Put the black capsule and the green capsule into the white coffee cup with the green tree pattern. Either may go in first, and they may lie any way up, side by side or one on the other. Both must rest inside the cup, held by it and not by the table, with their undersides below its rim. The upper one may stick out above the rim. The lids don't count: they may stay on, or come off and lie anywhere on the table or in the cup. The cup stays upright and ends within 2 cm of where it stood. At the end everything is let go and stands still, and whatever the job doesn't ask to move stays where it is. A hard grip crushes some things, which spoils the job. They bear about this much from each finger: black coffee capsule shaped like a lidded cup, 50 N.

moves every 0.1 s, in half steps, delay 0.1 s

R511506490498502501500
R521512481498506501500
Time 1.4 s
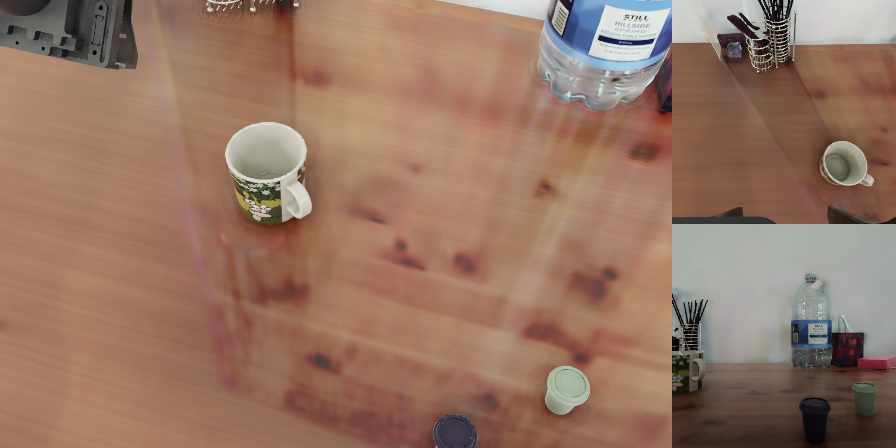C554 R450597363521569569596500470073

R552526454497516503500
R577544427494524506500
R598568401489534510500
R604580393486540515500
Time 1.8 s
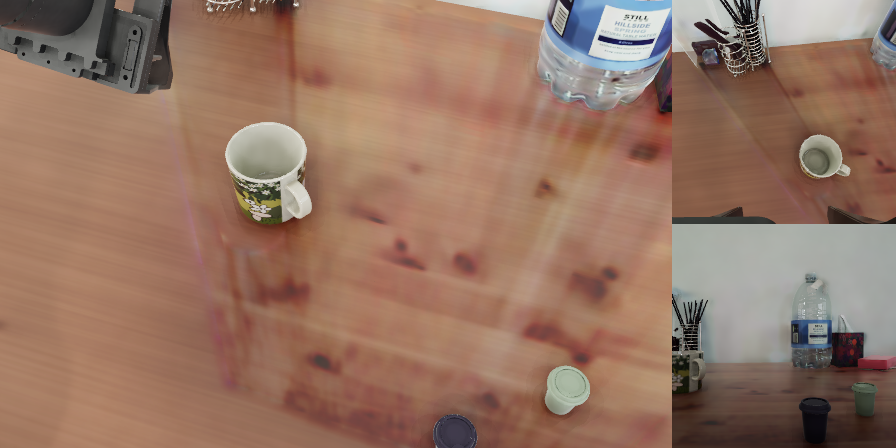C554 R463598354532568565589501455073

R604584393485544518500
R604582393485548518500
R605582395485552519491
R605588397484554522491
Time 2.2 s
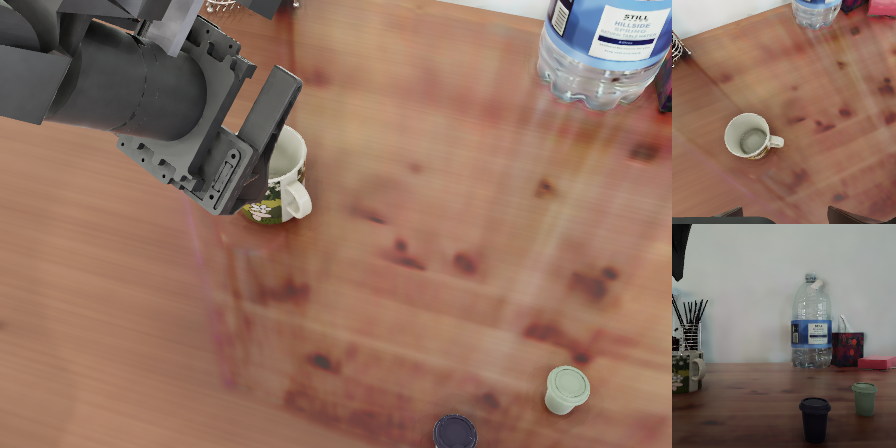C554 R483606335546574549570503429067

R607596396481554525493
R605598395481556527500
R607592394481554525495
R612578397484552522500
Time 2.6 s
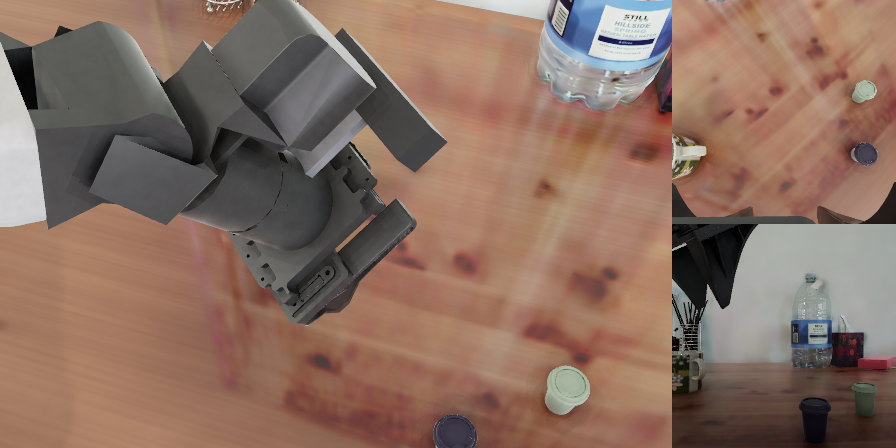C554 R500620318547584528545504411059

R604562412486544515500
R590554422487536511500
R560546445490522509500
R540540460492516509500
